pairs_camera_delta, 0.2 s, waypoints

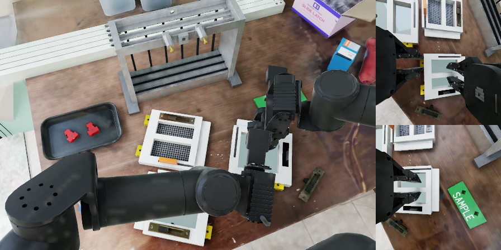R 201 56 825, -1 46 89, 99 15 -7, 31. L 137 152 777, 6 12 99, 99 15 -7, 29. Camera 783, 0 -45 -89

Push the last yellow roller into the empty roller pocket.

R: position x=+6 y=-15 z=-26 rotation rx=+0.6 ry=+0.7 rz=+0.7 grip=+1 | L: position x=-1 y=+1 z=-1 rotation rx=+0.1 ry=+0.1 rz=+0.0 grip=+15
